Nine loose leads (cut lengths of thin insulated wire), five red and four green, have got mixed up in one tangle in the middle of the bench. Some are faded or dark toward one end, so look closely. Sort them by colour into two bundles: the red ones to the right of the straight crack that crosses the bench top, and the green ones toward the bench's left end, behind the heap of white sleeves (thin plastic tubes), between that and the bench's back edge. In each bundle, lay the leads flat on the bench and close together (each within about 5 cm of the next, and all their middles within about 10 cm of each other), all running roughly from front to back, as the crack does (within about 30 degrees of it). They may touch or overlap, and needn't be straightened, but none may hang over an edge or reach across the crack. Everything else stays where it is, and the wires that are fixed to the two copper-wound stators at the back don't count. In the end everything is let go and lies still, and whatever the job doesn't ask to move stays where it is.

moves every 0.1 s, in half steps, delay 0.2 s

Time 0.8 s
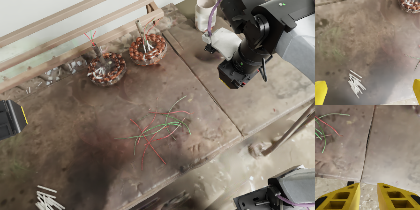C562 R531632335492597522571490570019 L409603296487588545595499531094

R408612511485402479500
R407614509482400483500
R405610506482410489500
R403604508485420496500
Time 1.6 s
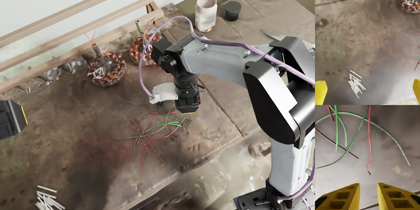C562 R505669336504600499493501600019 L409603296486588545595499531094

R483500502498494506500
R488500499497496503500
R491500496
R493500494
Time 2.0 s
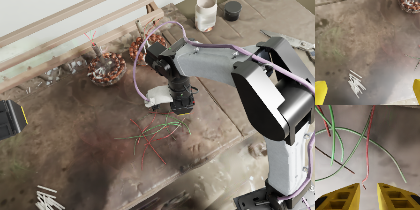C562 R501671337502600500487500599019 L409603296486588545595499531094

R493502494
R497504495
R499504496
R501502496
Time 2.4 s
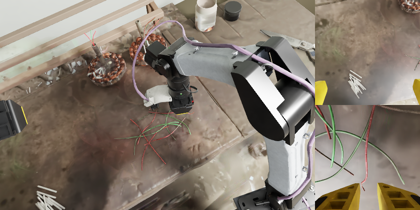C562 R500671338501600500486500599019 L409603296486588545595499531094

hold
hold
hold
hold
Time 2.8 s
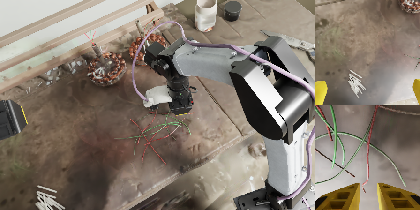C562 R500672337501600499486501599019 L409603296486588545595499531094

hold
R494514500
R489528501
R489540501
R493544502
R497538503
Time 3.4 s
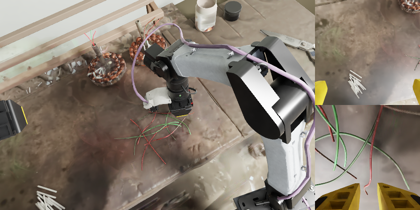C562 R500674336502600497485503599019 L409603296486588545595499531094

R499534502
R502530501
R502528501
R502522499
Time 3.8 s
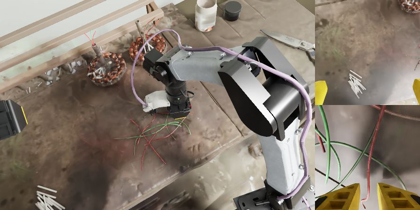C562 R499678337502600498485502599019 L409603296486588545595499531094

R502516499
R505514497
R505512495
R505512495
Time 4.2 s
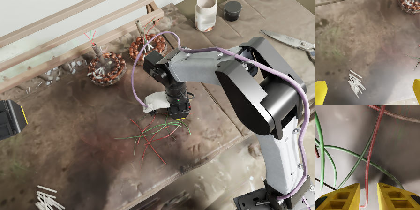C562 R498680337501600499485502599019 L409603296486588545595499531094

R505510495
R505510495
R505510495
R505510495
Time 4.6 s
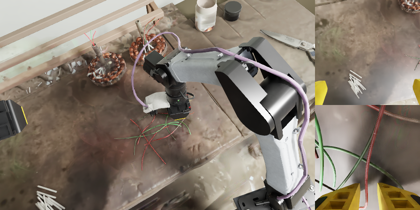C562 R498680337501600499485501599019 L409603296486588545595499531094

R505510495
R505510495
R505510495
R505510495
R505510495500500500494
R505510495500500500494
R506510493498500499491
R506510493496500499493
R506512493498500499495
R506512493497500497496
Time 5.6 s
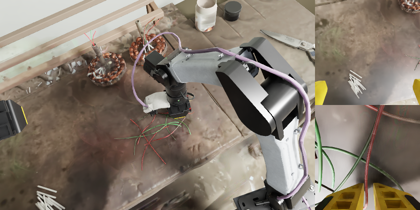C562 R498680338501600500485500599008 L409603296486588545595499531094

R508498494
R508482494
R505456495
R505428497
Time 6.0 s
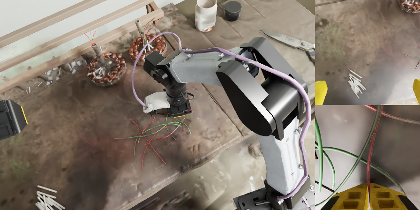C562 R498680338500600500485500599001 L409603296486588545595499531094

R502414501500500500504
R499410504
R502426501
R502446501
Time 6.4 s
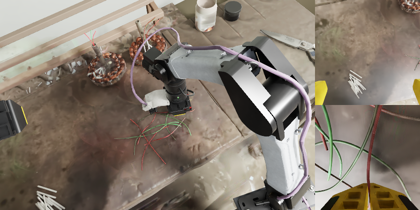C562 R499675337503600497485503599001 L409603296486588545595499531094

R502462501
R499466502
R497466505505500505500
R496466507507500506500
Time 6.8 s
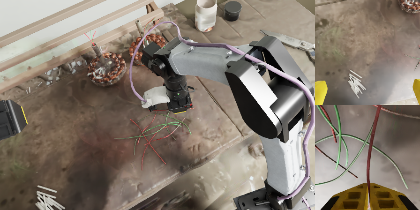C562 R499672336503600496485504599001 L409603296486588545595499531094

R494468507507500506500
R496476507505502503500
R497490505
R500500500
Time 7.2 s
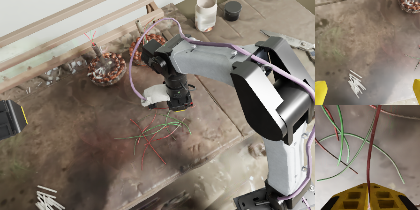C562 R499668337501600498485502599001 L409603296486588545595499531094

R502506499
R502506499
R502506501
R502506501
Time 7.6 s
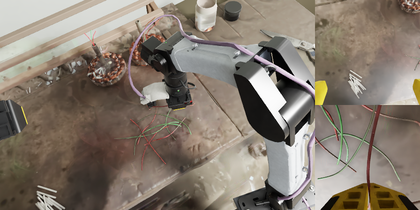C562 R499667337501600499485501599001 L409603296486588545595499531094

R502506501
R502506501
R502506501
R502504501
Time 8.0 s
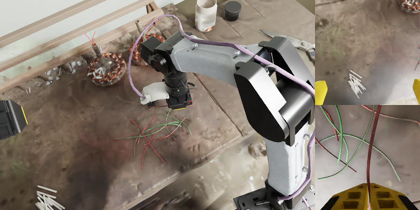C562 R499667337501600499485501599001 L409603296486588545595499531094

R502504501
R526504513500504500500 L518518509499502502460
R549504525500508500500 L537538516498504501460
R587504545500532500500 L567568528490518508460
R615498565500554500500 L582584534486530513460
R629488575503574503500 L588592542480546520465
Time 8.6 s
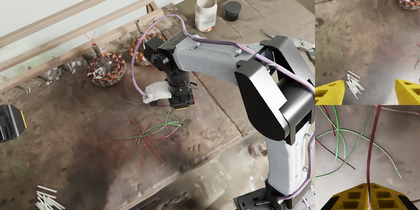C562 R502668339502600498489502599001 L414607297488590543596500527051

R629482575505586503500 L585596545475556525484
R628482571506594502500 L583596548475566526500
R626484570506596502500 L584604549471572525500
R625486574506596502500 L585608545469578523500
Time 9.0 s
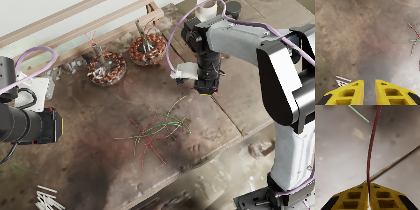C562 R524669350502600496528503596001 L431622303493594534600508499012

R624492578504594501500 L589606546470580519500
R606518563500572500500 L592608545471584515500
R585540545496550499500 L593608541470586511500
R550560521496526499500 L595606541471588507500
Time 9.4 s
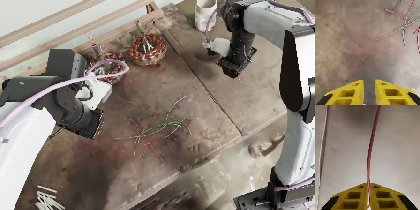C562 R545666363500600501570500571001 L447640311495598520589513457012

R524566519500512500500 L600600545475590502500
R507554514 L603594548480580497500
R504546509 L606594544481568493500
R500530506 L588578533487546493500
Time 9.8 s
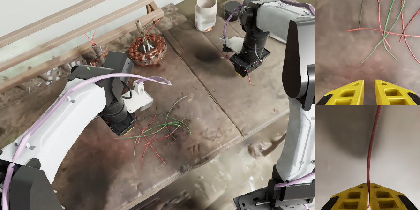C562 R554674366500600498581501559001 L461659318495600506562508422012

R500520506 L570562524491528494500
R501516504 L541532509493514494500
R502514501 L522512504495506495500
R502514499 L511504497495504495500
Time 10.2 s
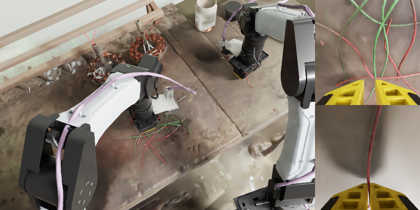C562 R554677367500600499581500558001 L475672324497600501542502409012

R502514499 L506504493495502497500
R503514497 L506504491495502497500
R503510497 L504504491493502496500
R502504499 L503504490492502498500
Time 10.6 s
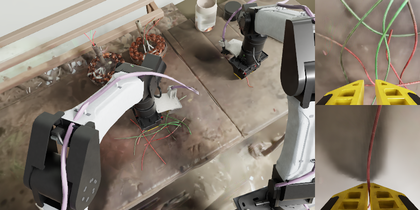C562 R554677367500600499581500558001 L476672325498600502541503409012

L503504490494502498500
L500504492
L498502491
L498502493
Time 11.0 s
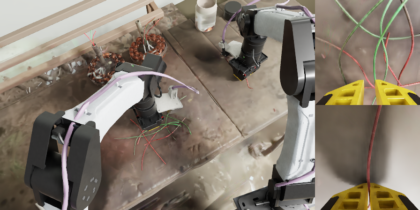C562 R554679367500600498581501558001 L477672325500600501540501408012

L497502495
hold
hold
hold
